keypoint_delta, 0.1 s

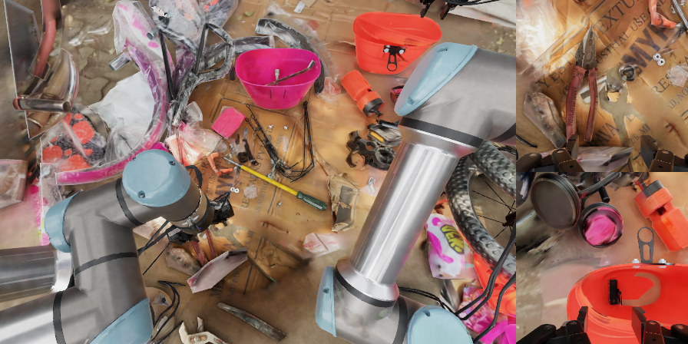R 486 547 722, 0 100 -1, -98 0 18, 50. L -133 632 124, 5 100 -4, 87 -3 49, 69. Camera 764, -3 92 39, 100 3 0

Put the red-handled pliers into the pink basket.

R500500500 L466540479495502503478497518
